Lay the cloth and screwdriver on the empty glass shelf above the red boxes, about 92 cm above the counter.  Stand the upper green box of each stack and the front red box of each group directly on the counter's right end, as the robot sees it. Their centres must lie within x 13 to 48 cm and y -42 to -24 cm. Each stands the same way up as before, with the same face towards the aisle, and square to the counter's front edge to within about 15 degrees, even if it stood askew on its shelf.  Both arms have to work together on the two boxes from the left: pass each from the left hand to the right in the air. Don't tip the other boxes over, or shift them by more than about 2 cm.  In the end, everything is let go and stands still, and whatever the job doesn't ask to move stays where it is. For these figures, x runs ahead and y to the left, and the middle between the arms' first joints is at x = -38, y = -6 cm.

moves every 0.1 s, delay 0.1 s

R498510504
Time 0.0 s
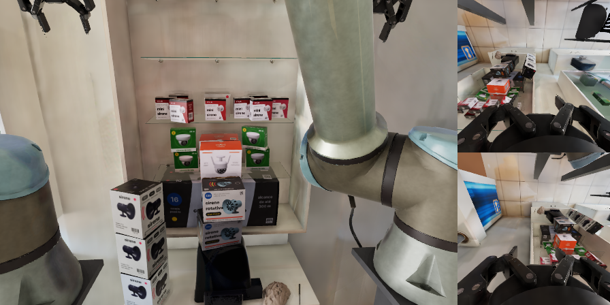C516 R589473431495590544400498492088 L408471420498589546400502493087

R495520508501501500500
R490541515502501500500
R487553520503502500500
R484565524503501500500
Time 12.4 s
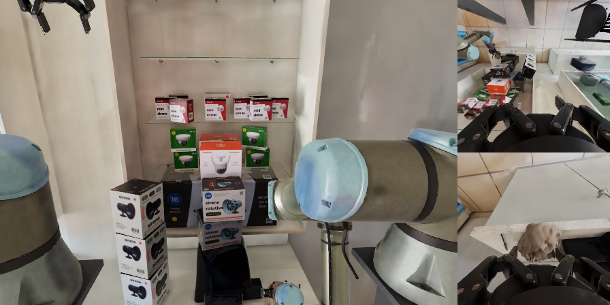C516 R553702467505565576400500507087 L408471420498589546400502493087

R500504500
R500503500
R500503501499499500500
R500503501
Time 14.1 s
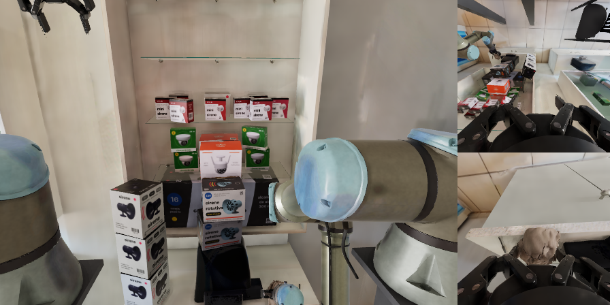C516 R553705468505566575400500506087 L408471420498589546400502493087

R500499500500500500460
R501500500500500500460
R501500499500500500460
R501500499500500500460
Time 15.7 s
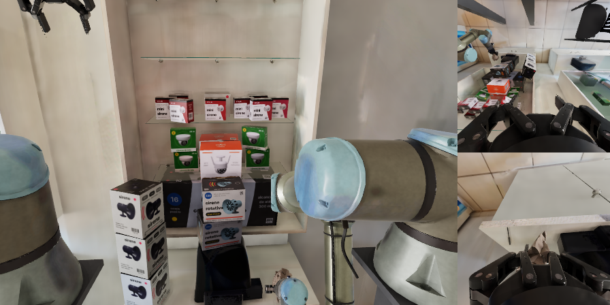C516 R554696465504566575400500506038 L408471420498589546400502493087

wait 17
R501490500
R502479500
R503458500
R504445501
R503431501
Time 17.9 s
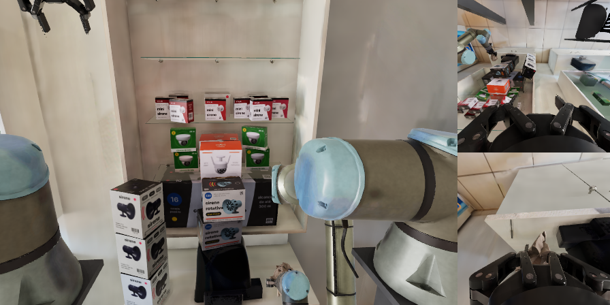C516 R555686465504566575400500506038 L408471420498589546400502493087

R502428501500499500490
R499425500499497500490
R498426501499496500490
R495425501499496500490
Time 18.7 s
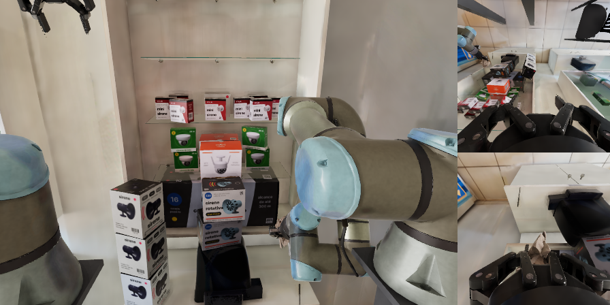C516 R553632465499567574400500499037 L408471420498589546400502493087

R494425501499496500490
R494426500499496500490
R494426500498496500490
R494426500498496499490
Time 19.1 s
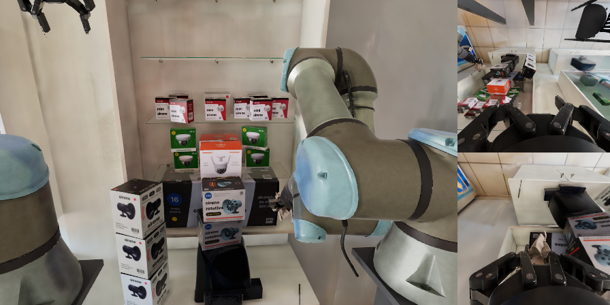C516 R551605465495569573400500494037 L408471420498589546400502493087

R494425501499496499490
R493425500499496500490
R493425501499495500490
R492425500499496500490
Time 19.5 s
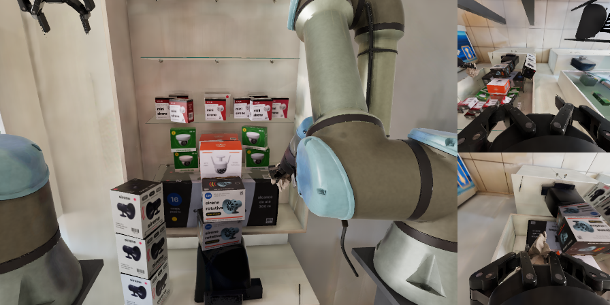C516 R549578465492570571401500488037 L408471420498589546400502493087

R492426501499496500490
R489426500500497500490
R488426500500497500490
R486426500501497500490
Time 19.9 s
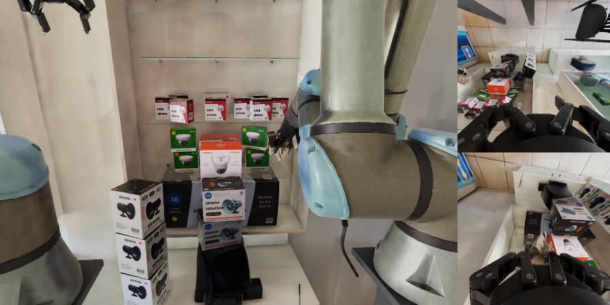C516 R546551465488571570401500484037 L408471420498589546400502493087

R486426500
R483426501502498501490
R482426500
R480427500503498501490
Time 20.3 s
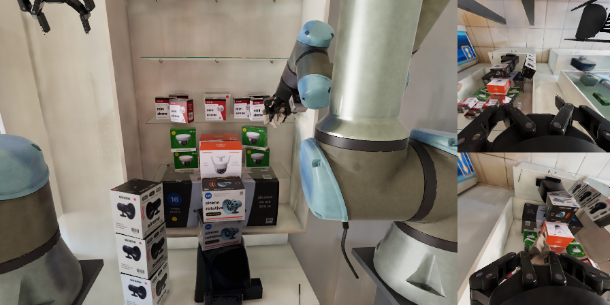C516 R541527465486570570402500481037 L408471420498589546400502493087

R479427500503499500490
R477429500503499500490
R476428500503500500490
R475429500503500501490
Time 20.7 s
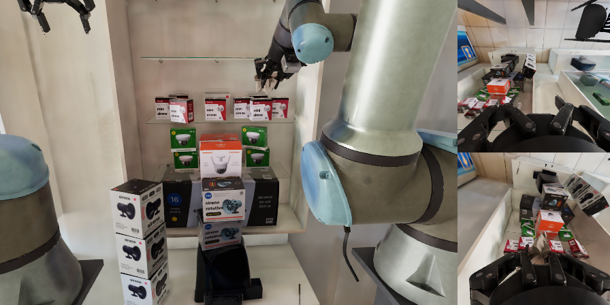C516 R533498466485567573402500480037 L408471420498589546400502493087

R475428500504500501490
R475431502503500501490
R475435505503500501490
R475447517
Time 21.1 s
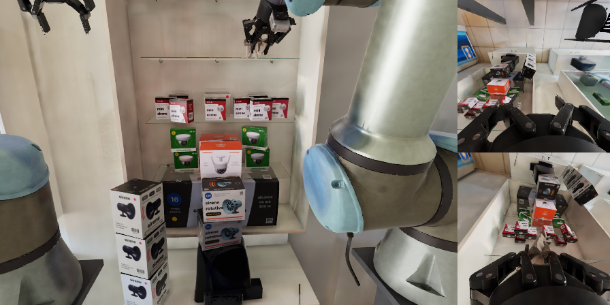C516 R524472466484564575402500480037 L408471420498589546400502493087

R475457526502500500490
R476474541
R476484550
R476497562
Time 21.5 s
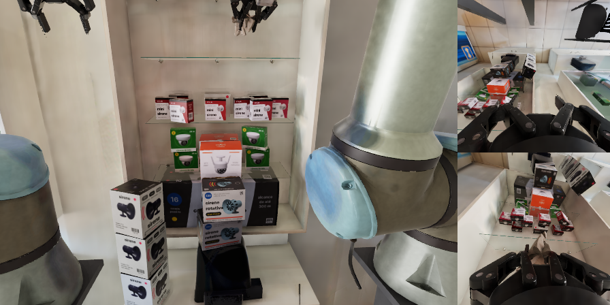C516 R515457477484562577402500480037 L408471420498589546400502493087

R476502567
R476506570
R477506569
R481509555497500500490
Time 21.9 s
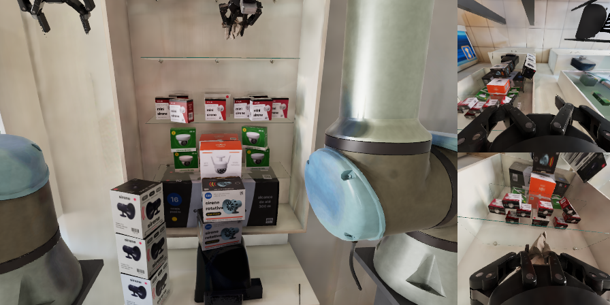C516 R507458501484562577402500480037 L408471420498589546400502493087

R486512541496500499490
R492516525493500499490
R495519518492500498490
R498520511491500498490
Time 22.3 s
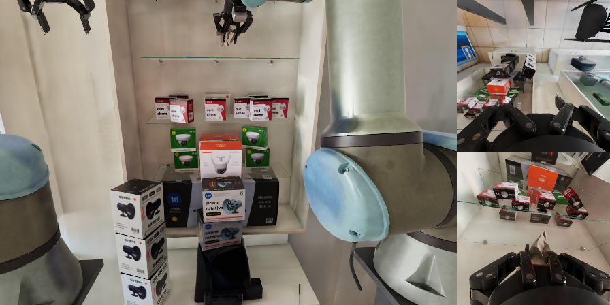C516 R503462515485567573402500480037 L408471420498589546400502493087

R499521509492500498490
R499514506495500499540
R499507503498500500540
R500502501499500500540
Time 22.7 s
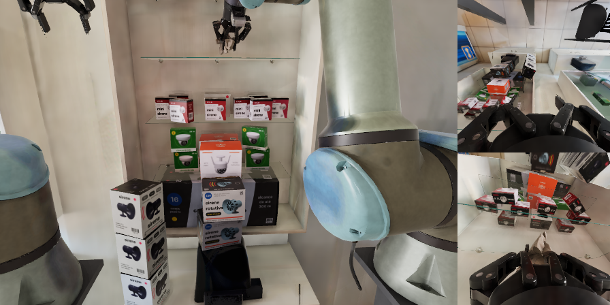C516 R502468518486573567402500480040 L408471420498589546400502493087

R500503501500500500540
R500502500500500500532
R499502501500500500520
R500501500499500500508
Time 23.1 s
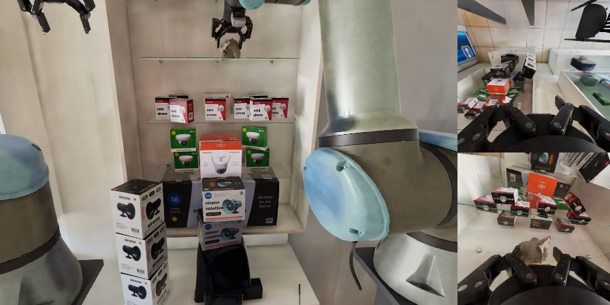C516 R502468518486573567402500480083 L408471420498589546400502493087

hold
hold
hold
hold
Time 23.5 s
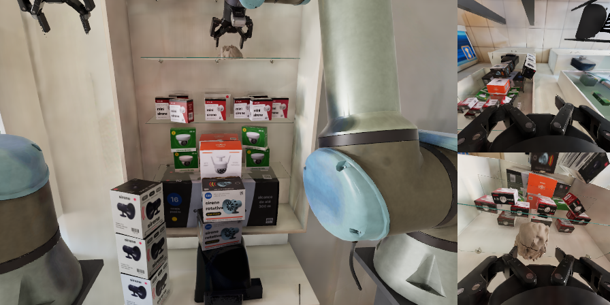C516 R502468518486573567402500480087 L408471420498589546400502493087

hold
hold
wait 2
R501496491501500500500
R503491481502500501500
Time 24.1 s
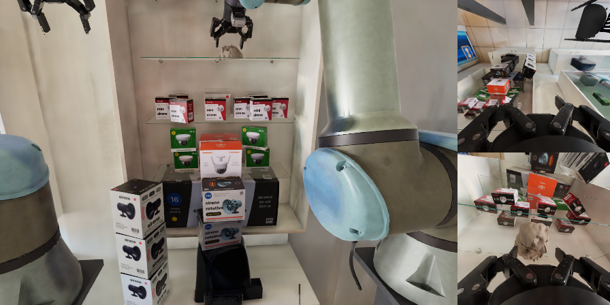C516 R502468518486573567402500480087 L408471420498589546400502493087

R506483466504500501500
R507478457505500501500
R513481453506499501500
R519487454507498502500
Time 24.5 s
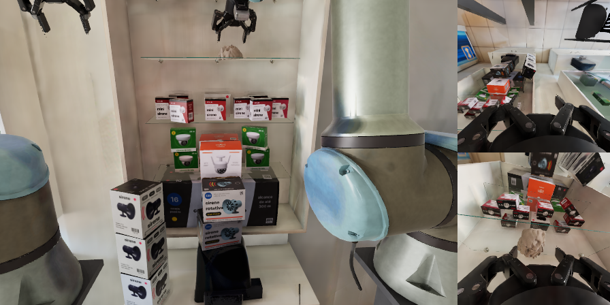C516 R505463506485570570402500480087 L408471420498589546400502493087

R533502455509496502500
R543512455511495503500
R545529468511497502500
R540538480510499502500
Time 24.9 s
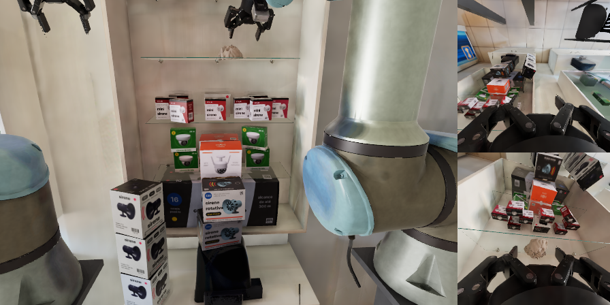C516 R517465490480561577403499475087 L408471420498589546400502493087

R532553499507502501500
R528561508506503501500
R524568515505504501500
R524569515505504501500
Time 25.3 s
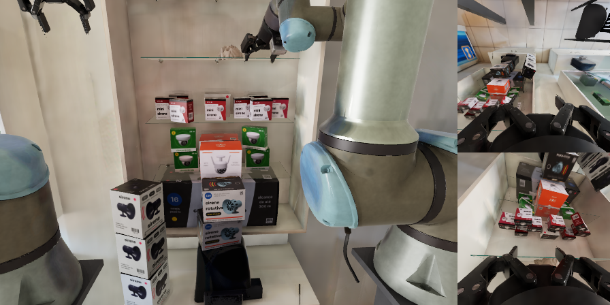C516 R528484489481553583403500478087 L408471420498589546400502493087

R522567517505504501500
R521565519504504501500
R513555523503503501500
R507547526
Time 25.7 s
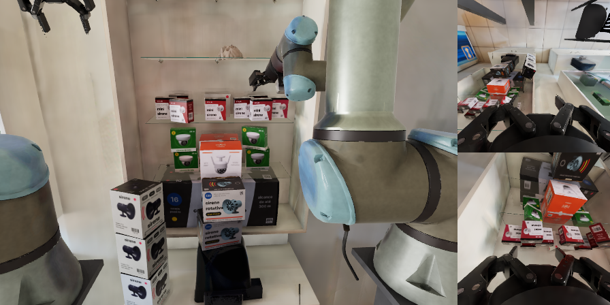C516 R536508496485548586402500482087 L408471420498589546400502493087

R500532524
R499523520
R498510510
R498503504
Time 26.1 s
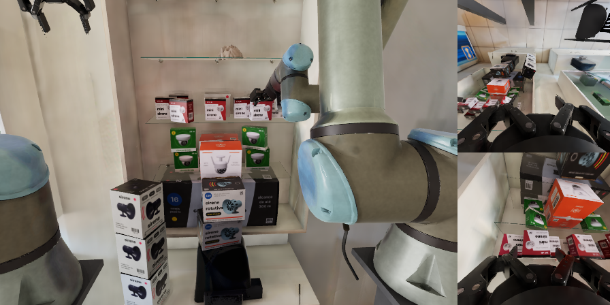C516 R537520504485547587401500483087 L408471420498589546400502493087

R499498500
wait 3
R497502507
R495506514
R494510519
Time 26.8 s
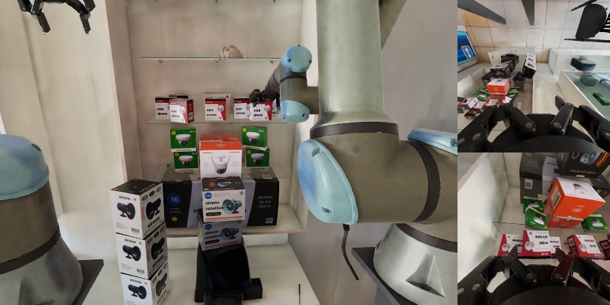C516 R537521505485547587401500483087 L408471420498589546400502493087

R496510519
R496511519
R497511519
R496511518
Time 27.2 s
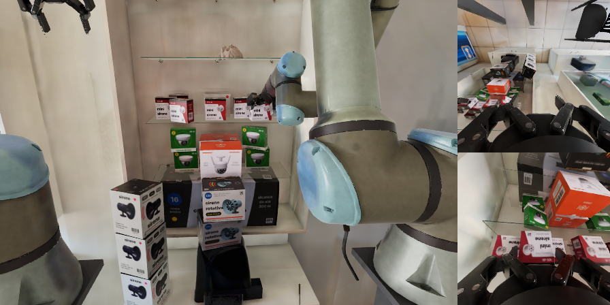C516 R535524512485547587401500483087 L408471420498589546400502493087

R497510516
R498507509500500500460
R499504503500500500460
R500501500500500500460
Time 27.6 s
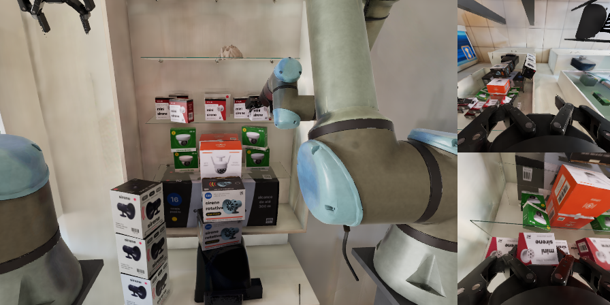C516 R534527517485547587401500483084 L408471420498589546400502493087

R500501499500500500460
R500494496500500500460
R501488492500500500460
R501488494
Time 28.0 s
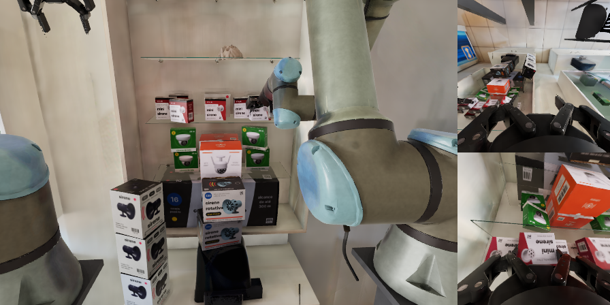C516 R534526517485547587401500483079 L408471420498589546400502493087

R500495497
hold
hold
R503499490
R507499480
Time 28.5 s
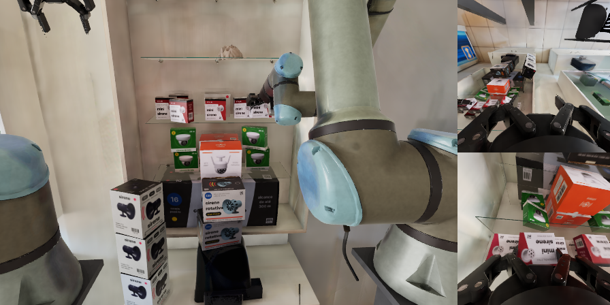C516 R534524515485547587401500483079 L408471420498589546400502493087

R513498459
R517497447
R521500438
R522504439
